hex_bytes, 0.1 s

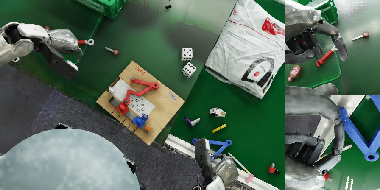R 274 1188 83, -10 95 31, 90 -4 43, 7, tips 89 107 102, 39 127 128, 15 103 70, -4 109 76, -20 104 68. L -250 993 398, 2 95 -30, -80 -16 -58, 37, tips 96 -103 97, 41 -149 134, 15 -102 70, -3 -112 70, -17 -107 70. Camera 1157, 0 96 27, 100 0 0

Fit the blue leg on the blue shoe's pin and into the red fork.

8A27D878383680477BFFF800800800800800800800800800800800800800800800800800800800800800846800800800800800800800800800800800800800800800
